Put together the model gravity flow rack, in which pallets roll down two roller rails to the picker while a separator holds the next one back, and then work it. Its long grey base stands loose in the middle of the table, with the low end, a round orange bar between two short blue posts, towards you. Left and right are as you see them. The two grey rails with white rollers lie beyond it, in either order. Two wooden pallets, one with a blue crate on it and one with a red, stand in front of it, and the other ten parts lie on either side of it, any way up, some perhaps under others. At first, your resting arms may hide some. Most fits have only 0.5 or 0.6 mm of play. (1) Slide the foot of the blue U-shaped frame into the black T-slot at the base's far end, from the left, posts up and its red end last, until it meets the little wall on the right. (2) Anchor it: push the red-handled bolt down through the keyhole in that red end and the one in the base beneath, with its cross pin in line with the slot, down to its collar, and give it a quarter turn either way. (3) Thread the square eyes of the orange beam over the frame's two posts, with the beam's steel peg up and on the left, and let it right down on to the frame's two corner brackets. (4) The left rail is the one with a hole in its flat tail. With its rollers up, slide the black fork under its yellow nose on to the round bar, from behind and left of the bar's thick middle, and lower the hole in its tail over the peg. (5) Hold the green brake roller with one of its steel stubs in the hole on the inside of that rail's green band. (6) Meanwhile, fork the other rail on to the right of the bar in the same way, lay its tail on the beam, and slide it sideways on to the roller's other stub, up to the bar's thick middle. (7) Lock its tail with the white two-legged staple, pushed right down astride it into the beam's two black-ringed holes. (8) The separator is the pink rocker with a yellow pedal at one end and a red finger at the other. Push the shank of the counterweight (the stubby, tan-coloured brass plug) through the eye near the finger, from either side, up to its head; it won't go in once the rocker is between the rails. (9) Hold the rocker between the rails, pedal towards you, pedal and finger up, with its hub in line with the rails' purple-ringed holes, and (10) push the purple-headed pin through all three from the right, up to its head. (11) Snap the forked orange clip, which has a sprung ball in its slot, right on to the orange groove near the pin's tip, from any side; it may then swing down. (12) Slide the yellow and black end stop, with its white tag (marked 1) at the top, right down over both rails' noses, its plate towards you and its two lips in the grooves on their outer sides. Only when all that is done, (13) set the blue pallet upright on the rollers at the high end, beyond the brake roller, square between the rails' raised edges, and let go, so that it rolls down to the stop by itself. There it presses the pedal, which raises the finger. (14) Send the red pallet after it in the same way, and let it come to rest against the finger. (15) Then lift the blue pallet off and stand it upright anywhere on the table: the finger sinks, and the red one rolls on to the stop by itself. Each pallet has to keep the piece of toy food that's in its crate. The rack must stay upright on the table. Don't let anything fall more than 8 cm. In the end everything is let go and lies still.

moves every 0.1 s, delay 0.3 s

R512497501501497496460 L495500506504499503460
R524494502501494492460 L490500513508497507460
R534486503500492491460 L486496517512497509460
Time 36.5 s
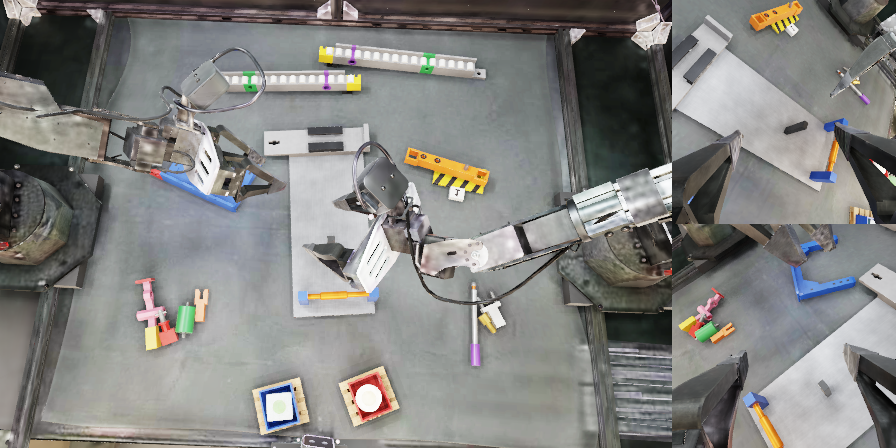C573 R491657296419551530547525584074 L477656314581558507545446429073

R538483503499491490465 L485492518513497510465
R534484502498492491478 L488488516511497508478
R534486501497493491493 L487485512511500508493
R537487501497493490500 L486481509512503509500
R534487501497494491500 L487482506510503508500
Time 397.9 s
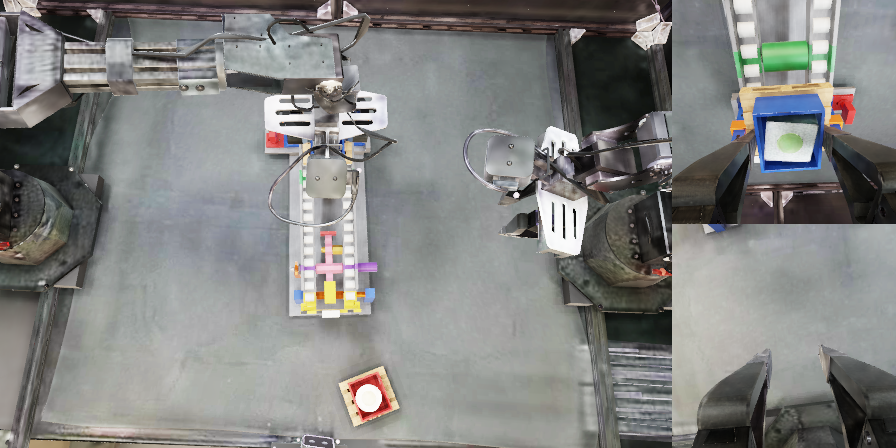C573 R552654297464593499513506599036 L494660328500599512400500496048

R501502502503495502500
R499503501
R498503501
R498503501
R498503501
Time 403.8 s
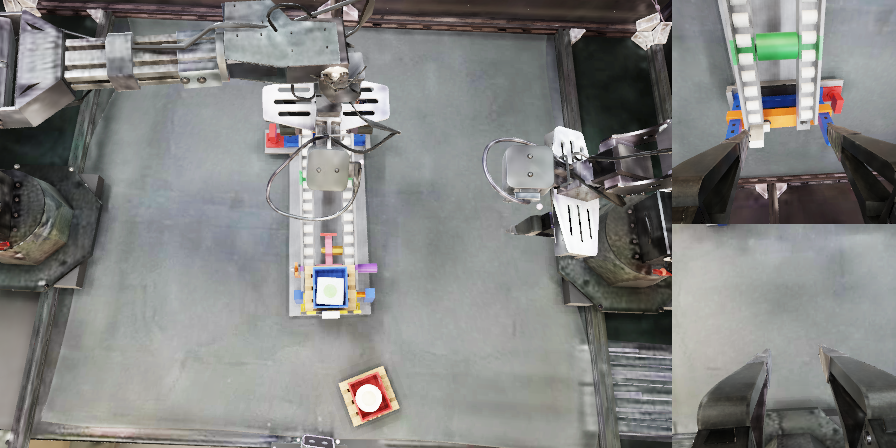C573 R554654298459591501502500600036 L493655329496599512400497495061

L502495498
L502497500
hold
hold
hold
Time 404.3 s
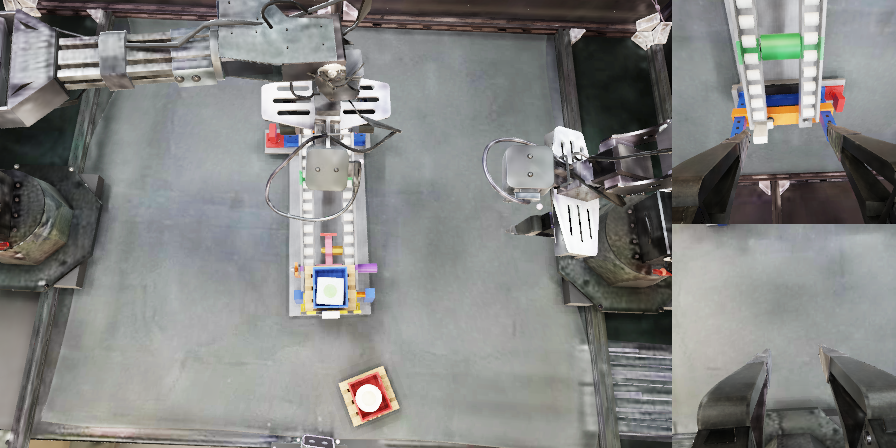C573 R554654298459591501502500600036 L494653328498599512400499496061

hold
R494504492499505498535
R488507484498510497535
R480509473497512496521
R476510468497513495500
R481508476498509497500
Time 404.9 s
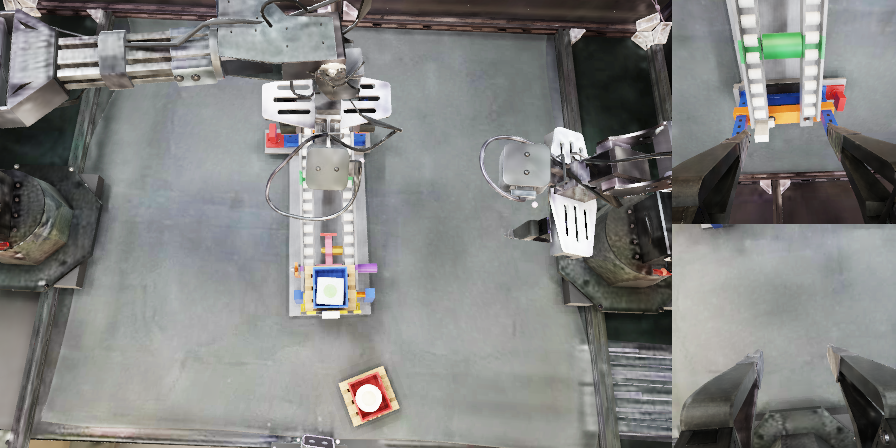C573 R553655297461592502508501600057 L494652328499599512400499496061

R481508476498510497500
R478509474498514496500
R482507476498510497500
R482507474498510497500
R479509472497513496500
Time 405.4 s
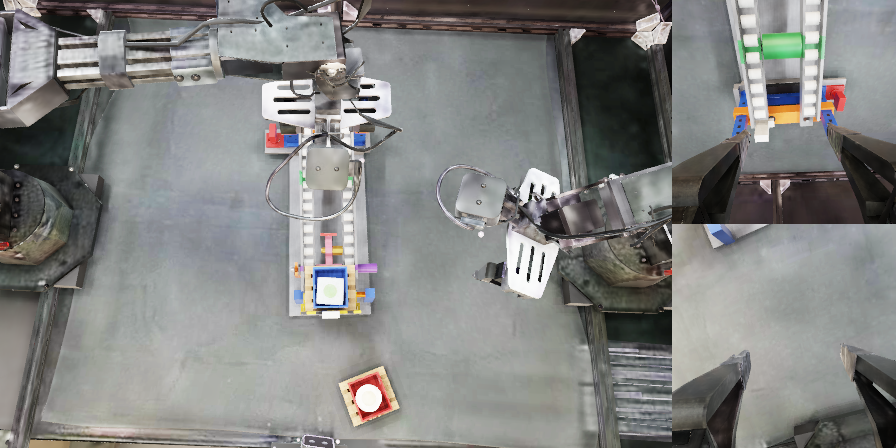C573 R544660287468595505530505595070 L494652328499599512400499496061

R483507475498510497500
R483507474498511496500
R480508472497514496500
R484507476497511497500
R484507474497511497500
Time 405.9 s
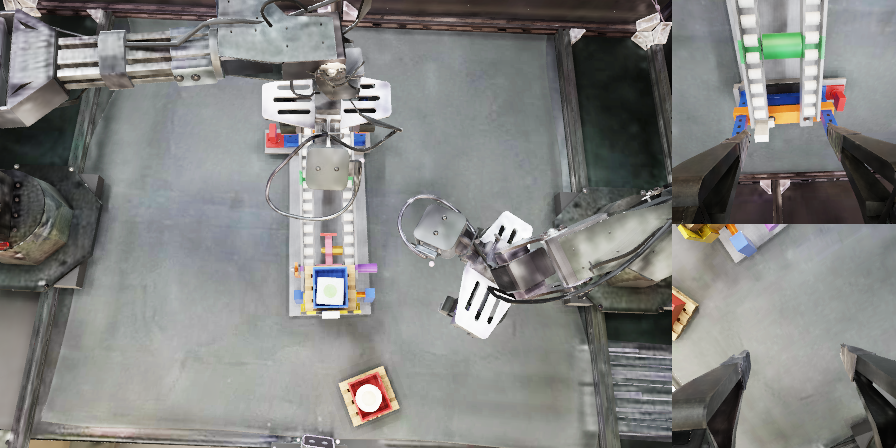C573 R536664276476597507549506587070 L494652328499599512400499496061

R481508471497513496500
R484505474497510497500
R484505473497511497500
R481506471497514496500
R485505475497511496500
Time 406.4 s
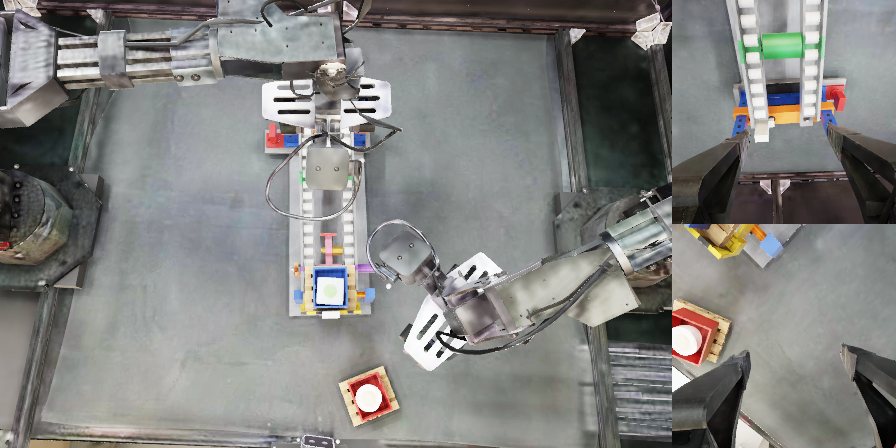C573 R528669267483598507565506575070 L494652328499599512400499496061

R485505473497511497500
R483505470497513497500
R485503474497511497500
R487502476497509497500
R488501479497509498500
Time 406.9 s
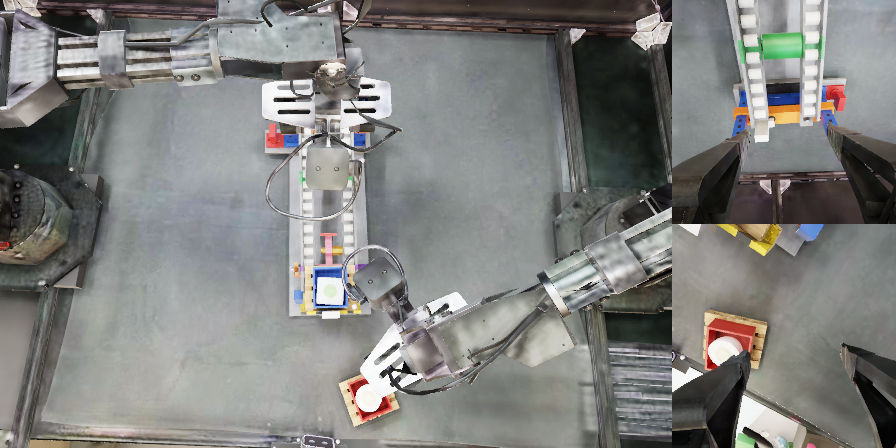C573 R519674256492600505581504558070 L494652328499599512400499496061

R490500480498508498500
R492499482498506499500
R495496486499504500500
R497496488499503500500
R497495488499503500500
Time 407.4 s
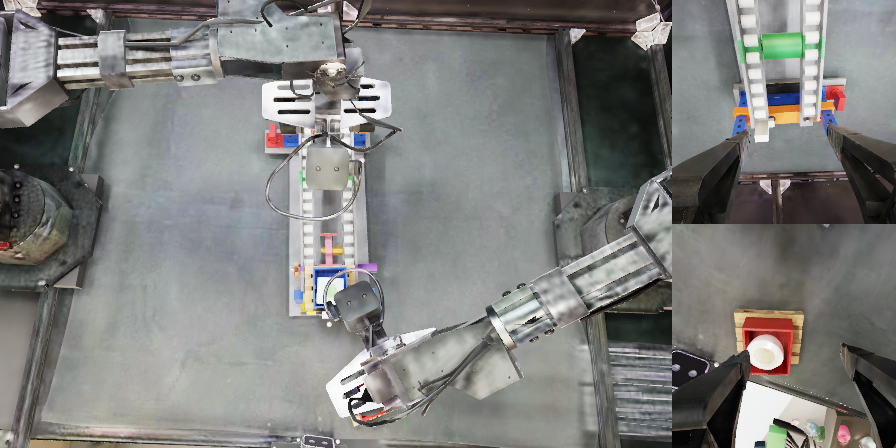C573 R512678247498600502590501545070 L494652328499599512400499496061

R497494488498503500500
R498494489499503500500
R498495489499503500500
R498495489499502500500
R499493491
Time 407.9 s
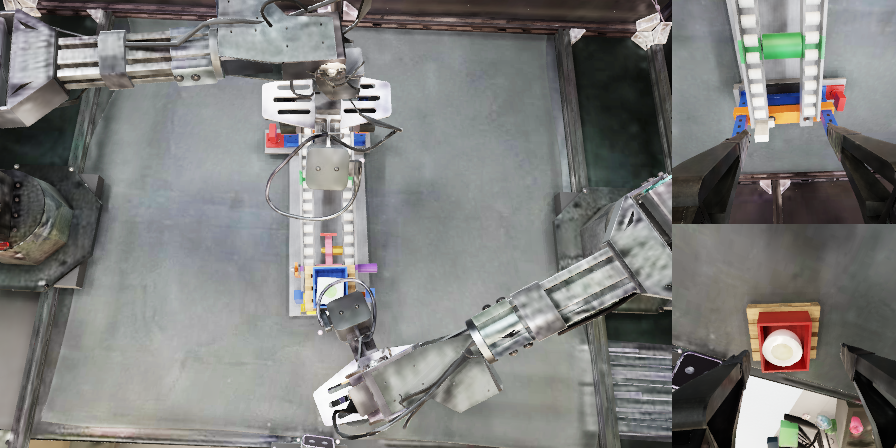C573 R510680244500600501592500539070 L494652328499599512400499496061

R500492494
R502492494
R502492495
R503492495
R502492496
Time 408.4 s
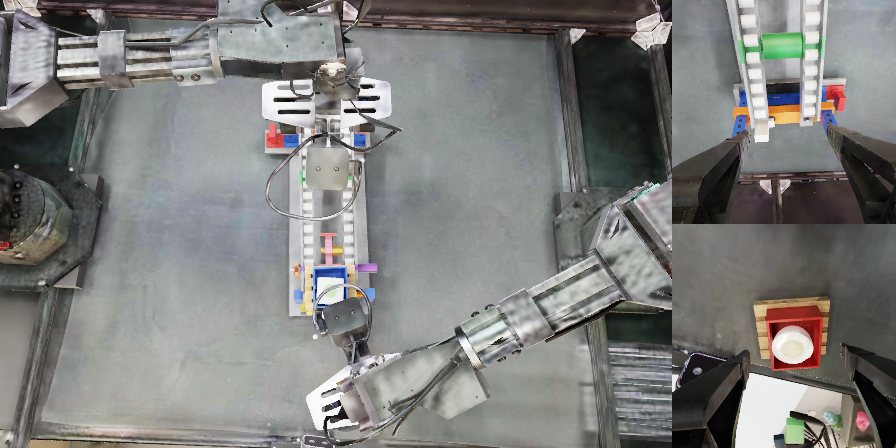C573 R508680242501600500593499536070 L494652328499599512400499496061

R500493498
R499493499
R499494500
R499496501
R500498500
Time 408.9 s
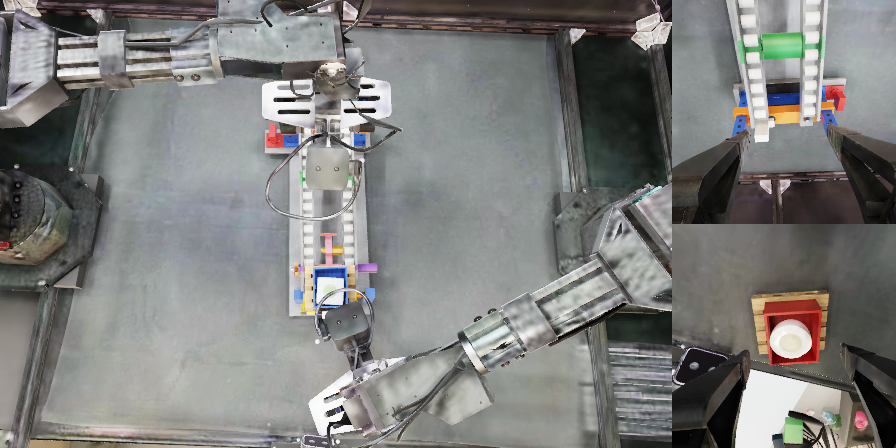C573 R509680241501600500593499536070 L494652328499599512400499496061

hold
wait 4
R502508499
R503515498
R503518498
R505520500
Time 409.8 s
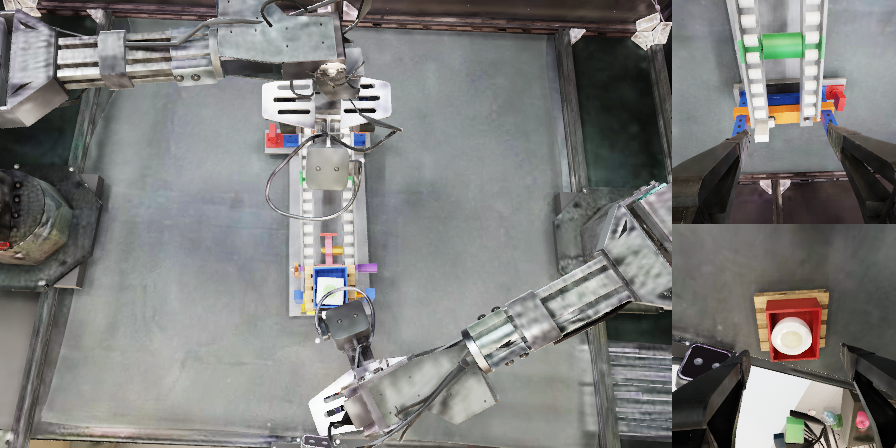C573 R509679241500600500593500536070 L494652328499599512400499496061

R505522501
R505523502
R506520503
R505519503
R505521503
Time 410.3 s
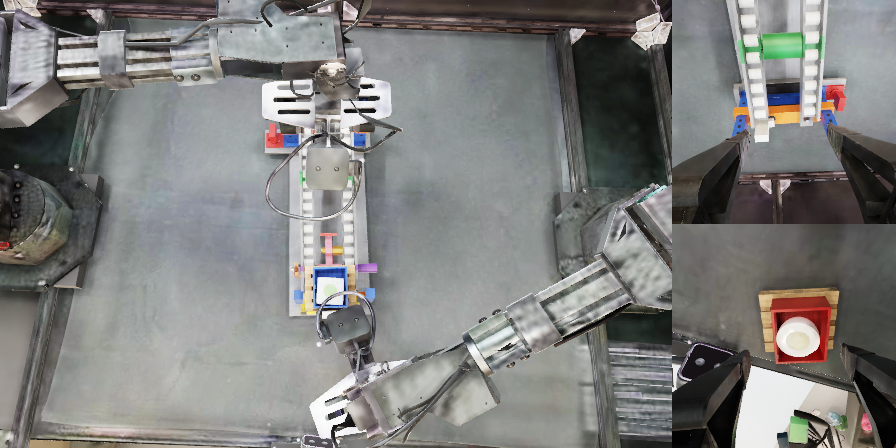C573 R508681239497600498593503536070 L494652328499599512400499496061

R505522503
R505522503502500498500
R505518503
R506516503502500497500
R506514503502500497500
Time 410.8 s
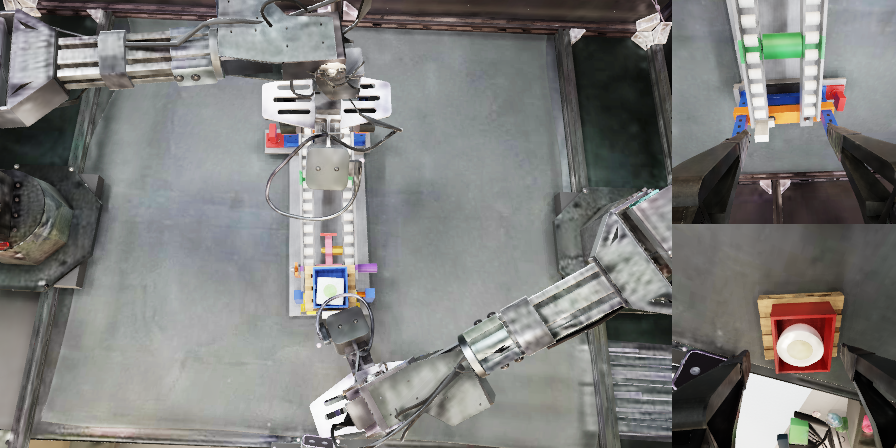C573 R508685239497600498593504536070 L494652328499599512400499496061

R506514503502500497500
R506513503502500497500
R506513504502500497500
R505510503501500497500
R502506501
R501504501
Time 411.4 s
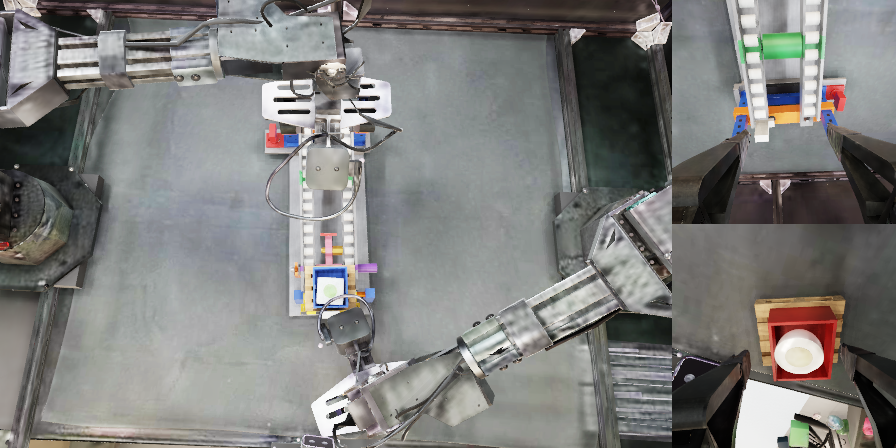C573 R509687240497600499593503536070 L494652328499599512400499496061

R501502501
hold
hold
hold
hold
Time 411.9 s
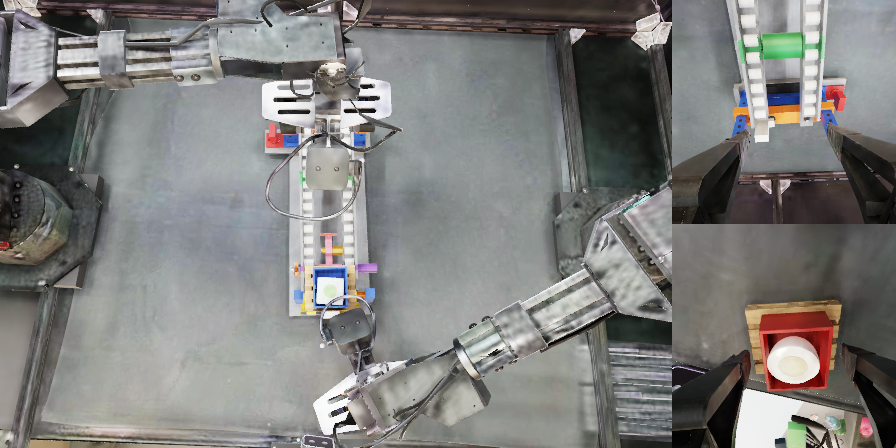C573 R510689240499600500593501536070 L494652328499599512400499496061

R499499500500500500460
R499499500500500500460
R499499500500500500460
R499499500500500501460
R499499500500500501460
R499499500500500500460
hold
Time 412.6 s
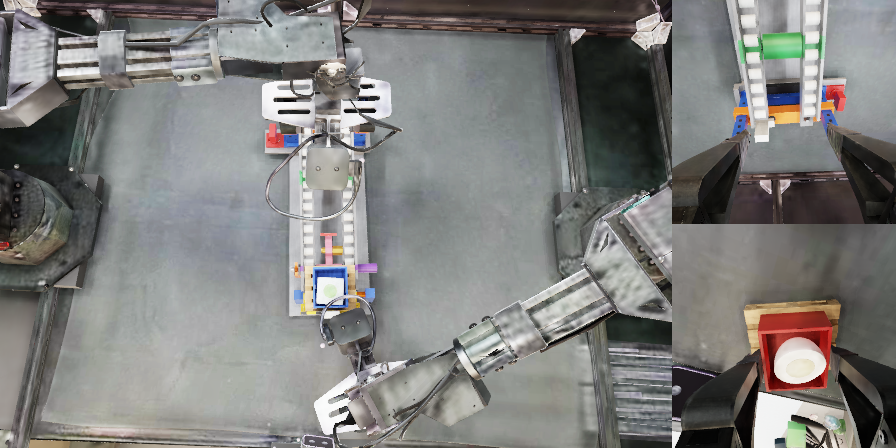C573 R510689240500600500593500536048 L494652328499599512400499496061

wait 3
R499491500
R500482500
R499475500
R497468498
R496472497498499503490
R496480497498500503490
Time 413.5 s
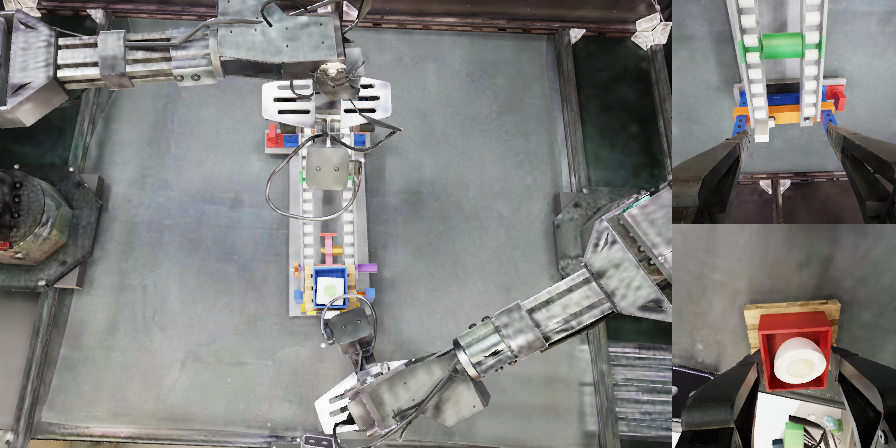C573 R511688241502600501593498536048 L494652328499599512400499496061

R496486498498500503490
R496487497498500503490
R495487497498500503490
R496488497498500503490
R497491498
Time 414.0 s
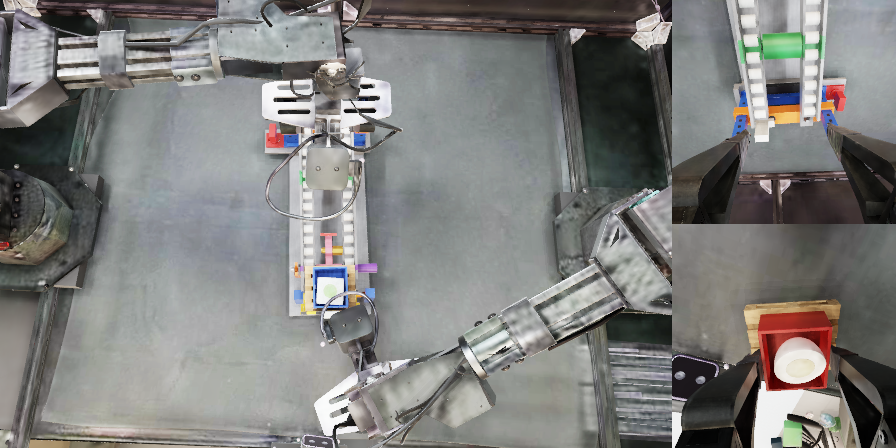C573 R511684241502600501593497536048 L494652328499599512400499496061

R498495499
R499498499
hold
hold
hold
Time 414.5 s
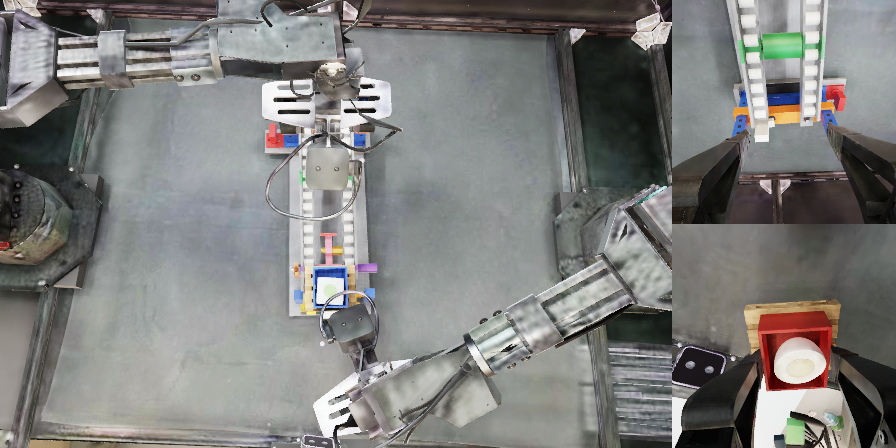C573 R510681240500600500593500536048 L494652328499599512400499496061

hold
L495500501499495499500
L491500500498491497500
L484500500497484495500
L480497502497480494500
L478498502496478493500
L477499502496478493500
L477499502496478493500
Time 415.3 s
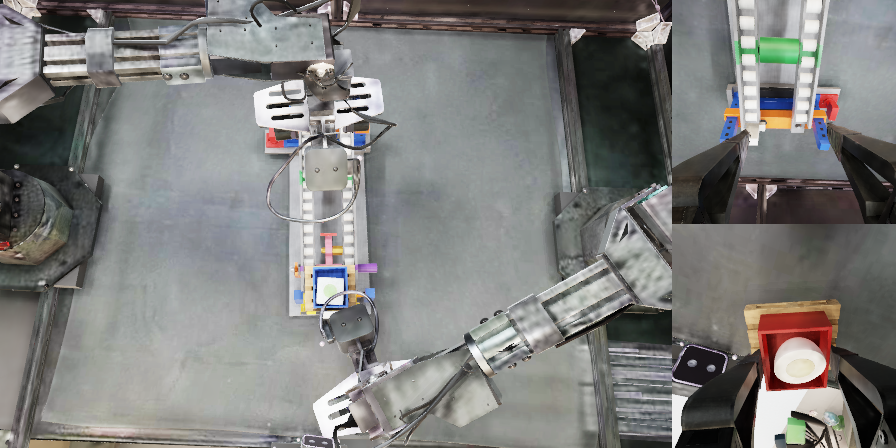C573 R510681240500600500593501536048 L491653327501599510401502484061

L477499502496478494500
R499488509 L477500501496478494500
R497476517501502500490 L478501501496478493500
R495468523501503500490 L480501501496481494500
R494465526501504500490 L483501501496484495500
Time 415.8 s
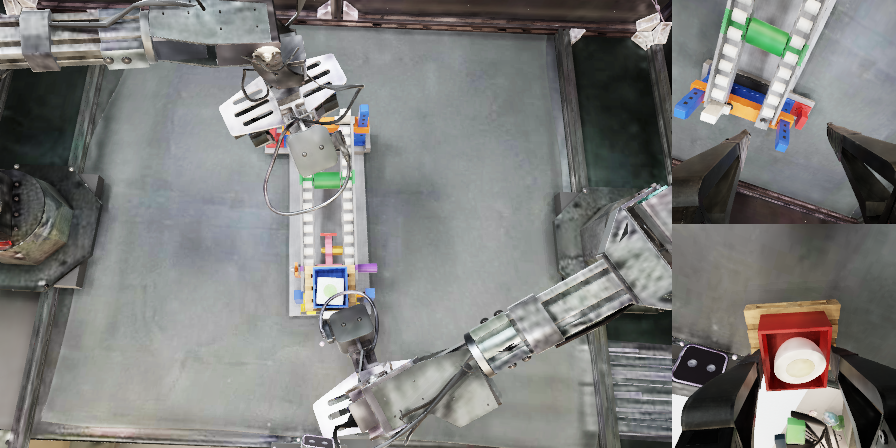C573 R510680240500600500593501536048 L482653328508600506413510452061

R494464525501504500490 L483501502497485496500
R496477516 L489501501498490497500
R496480519 L489501501498489497500
R495479526501502500490 L487502501497487497500
R493474531501504501490 L485502502497485496500
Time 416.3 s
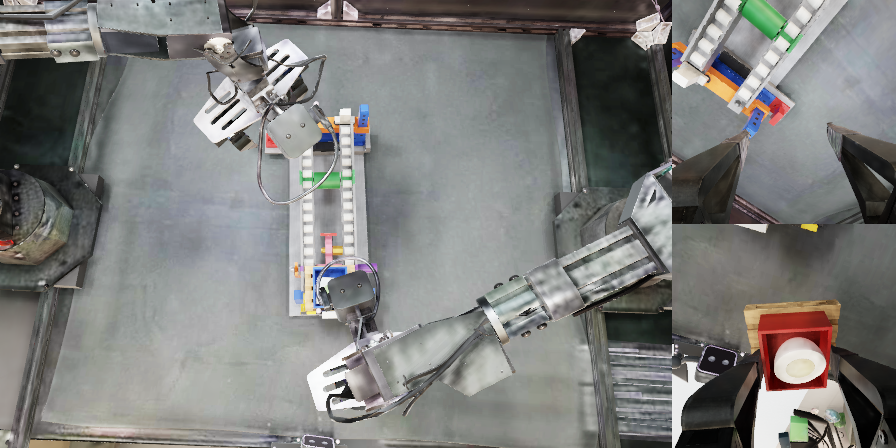C573 R509667249500600501594500533048 L475653329514599504429513431061

R491481538502506501490 L485502502497485496500
R491488541502505500490 L485502501497485496500
R491493543502505500490 L485502501497485496500
R493496529501504500490 L489503501498490497500
R494498529501504500490 L489503502498489497500
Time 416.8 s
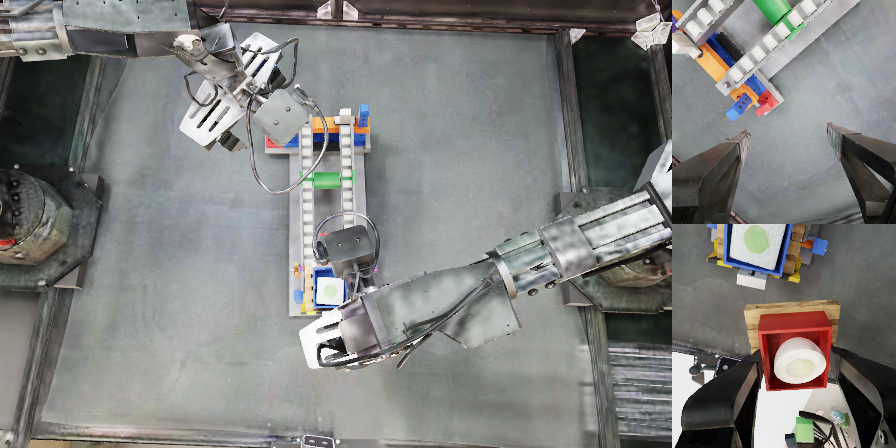C573 R506658260499600502596500529048 L470653329519598504444514419061

R494499532502503500490 L488504501497487497500
R492498540502505500490 L486503502497485496500
R494500531501504500490 L489503502498490498500
R494500531501504500490 L489503501498490498500
R494500533502504500490 L487504501497487498500
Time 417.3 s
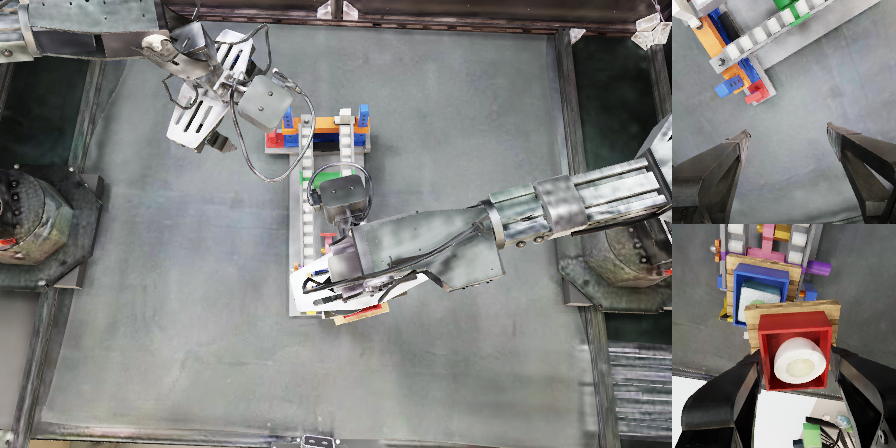C573 R504655273499600503597501525048 L466653329524597504458514410061

R492500539502505500490 L486504502497485497500
R493500531501504500490 L490504502498490498500
R494502531501504499490 L490504501498490498500
R493504533502504499490 L488505501498488497500
R491506540502505499490 L485505502497485496500
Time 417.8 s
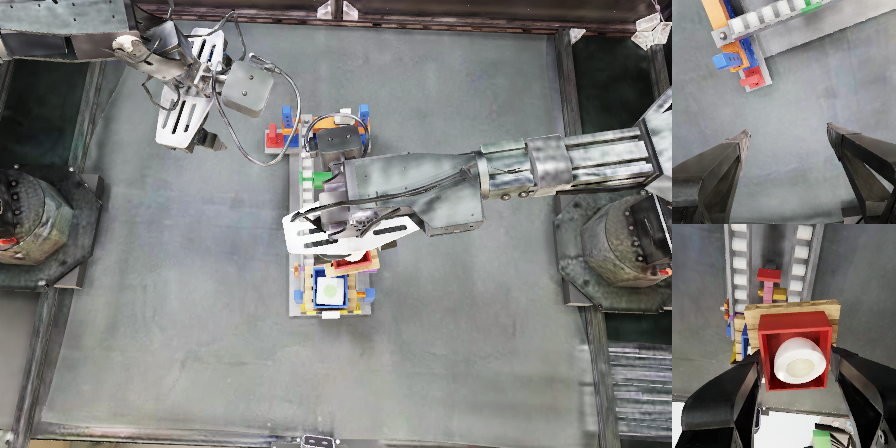C573 R501654289498600505598501518048 L460652330528596506476513404061

R493508531502504498490 L490505502498490498500
R494510531501504498490 L490505502498490498500
R492509533501504498490 L488505501497488498500
R491510540502505498490 L485505502497485497500
R494510531501504498490 L489505502498490498500
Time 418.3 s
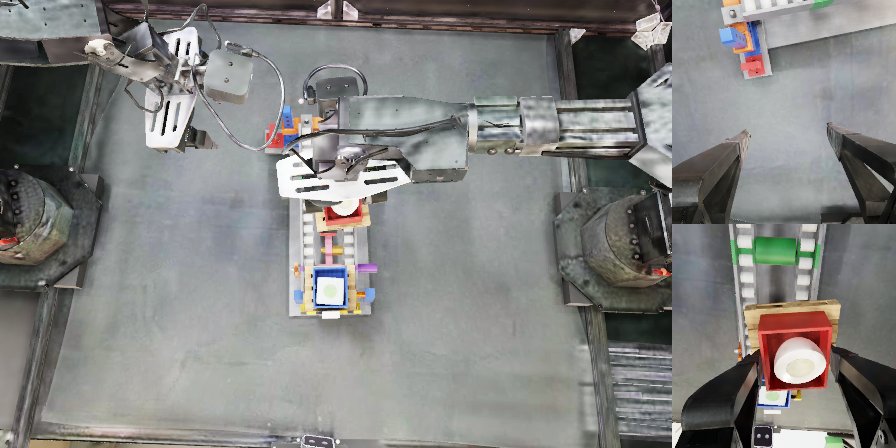C573 R499653303497600507599502513048 L456652330532595508492511401061

R494512531501504498490 L489505502498490498500
R493513531501503498490 L488506502498488498500
R493514531501504498490 L487506502497487498500
R495513528501504498490 L490506502498490499500
R496514523501503498490 L490507502498491499500
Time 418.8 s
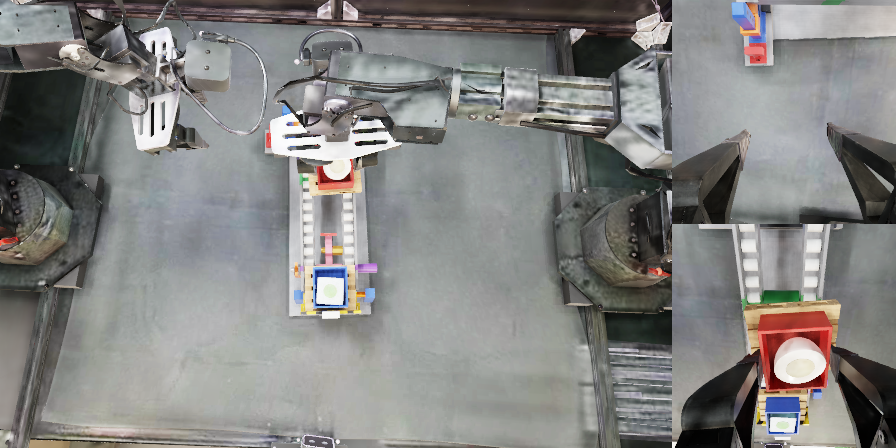C573 R496653316497600509600502508048 L452652330535593510510507401061

R496516517 L490507502498491499500
R496517514501502498490 L490507503498491499500
R496515512 L491507502498492499500
R497514511 L493506502499493500500
R498514510 L494506502499494500500
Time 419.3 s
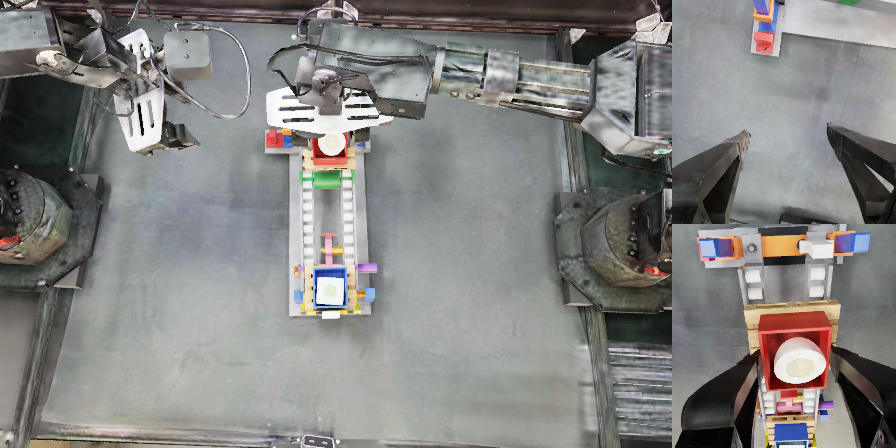C573 R495656326498599510600501505048 L448652330537592512524503403061

R498511508 L493506502499493500500
R499510505 L492506501498492499500
R499509504 L491507501498492499500
R499509503 L493507502499494500500
R499509503 L496507502499497501500
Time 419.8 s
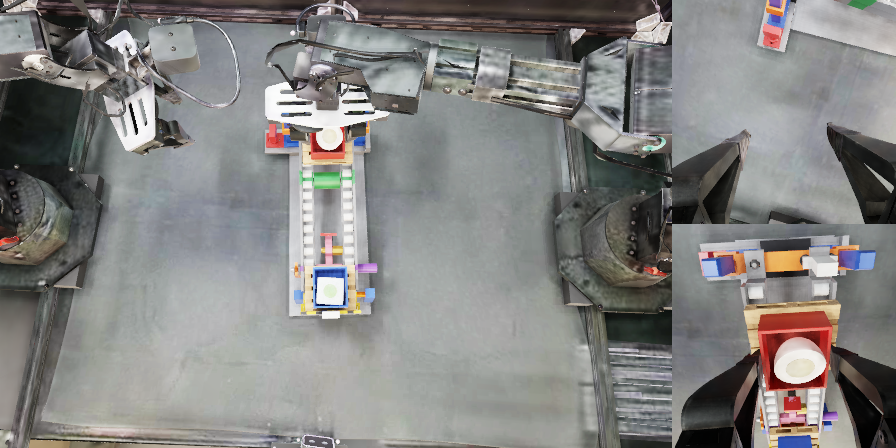C573 R494658329498599511600501504048 L445652330539591515534501406061

R499509503 L498507502
R500506503 L498507502
R500504502 L498507502
R500501501 L498507501
L499506501
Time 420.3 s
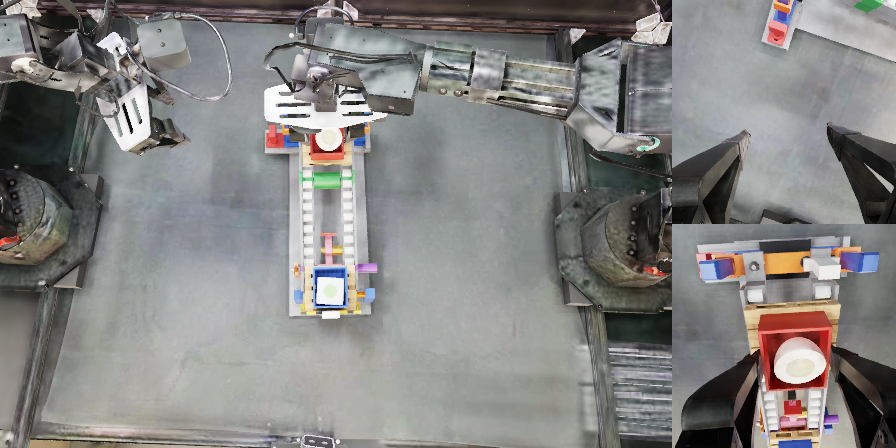C573 R494660329499599511600500504048 L444652331540590516539499408061

L500504500
hold
hold
hold
hold
